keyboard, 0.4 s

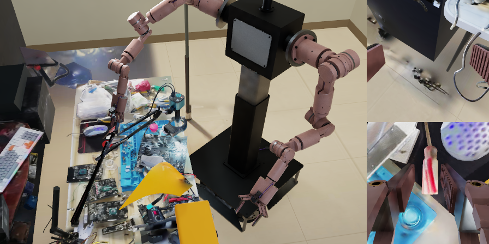R -375 1480 1510, -25 93 -28, -75 0 66, 29. L 255 1430 898, -54 67 -51, -69 -1 72, 81. Base. Camera 1512, 0 69 72, 100 0 0

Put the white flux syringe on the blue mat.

R> d15 r56 w12 e9 l1 z7
